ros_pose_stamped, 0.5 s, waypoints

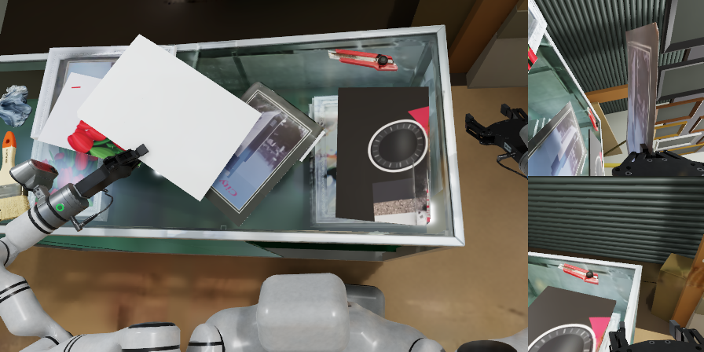R 428 -321 112, 78 22 -59, 28 -96 0, 62. L 338 321 191, 62 -78 -8, -9 -17 98, 2. Camera 125 -18 849, 24 16 -96, 4 -99 -15
right_pose: {position: {x: 0.4276, y: -0.3211, z: 0.1116}, orientation: {x: -0.883, y: -0.124, z: -0.448, w: 0.063}}
right_gripper: {position: 0.0620}
left_pose: {position: {x: 0.3384, y: 0.3211, z: 0.1912}, orientation: {x: 0.713, y: 0.180, z: 0.278, w: 0.617}}
left_gripper: {position: 0.0016}

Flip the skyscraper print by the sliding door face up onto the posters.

left_pose: {position: {x: 0.3627, y: 0.3067, z: 0.2034}, orientation: {x: 0.727, y: 0.139, z: 0.256, w: 0.622}}
left_gripper: {position: 0.0000}
